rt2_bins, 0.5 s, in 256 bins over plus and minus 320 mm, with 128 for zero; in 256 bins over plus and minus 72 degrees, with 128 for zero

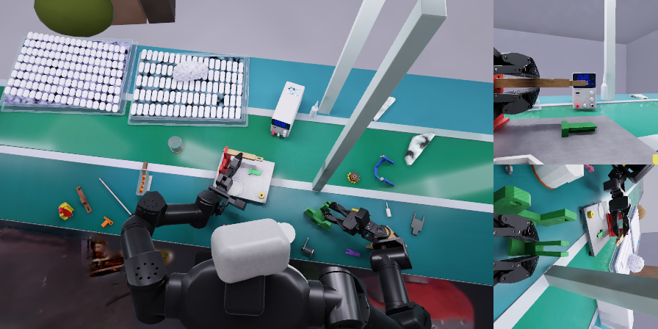R 347 -317 51, 52 69 -51, 80 -60 -1, 22. L 547 50 98, 90 -45 0, 0 -1 -100, 16. Camera 49 -5 1389, 34 2 -94, 5 -100 0

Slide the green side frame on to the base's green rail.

0 128 128 137 128 128 128 255 128 128 128 128 128 128 255
